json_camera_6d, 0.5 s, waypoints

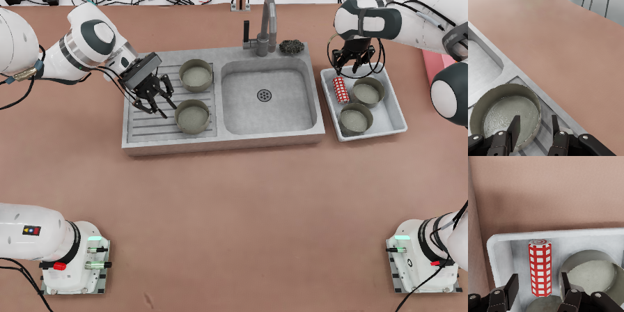R 400 -302 1124, 3 51 86, 99 -12 4, 55. L -204 -141 986, 55 67 49, -63 73 -28, 41. Camera 1037, -1 -36 -93
{"right": {"position": [0.400, -0.302, 1.124], "rotation": [-0.121, -0.850, 0.513, 0.992, -0.120, 0.035], "gripper": 0.055}, "left": {"position": [-0.204, -0.141, 0.986], "rotation": [0.544, 0.156, -0.824, -0.629, 0.726, -0.278], "gripper": 0.041}}

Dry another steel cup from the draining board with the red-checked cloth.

{"right": {"position": [0.401, -0.284, 1.168], "rotation": [-0.112, -0.848, 0.518, 0.993, -0.111, 0.033], "gripper": 0.051}, "left": {"position": [-0.177, -0.105, 1.024], "rotation": [0.544, 0.155, -0.824, -0.628, 0.727, -0.278], "gripper": 0.041}}
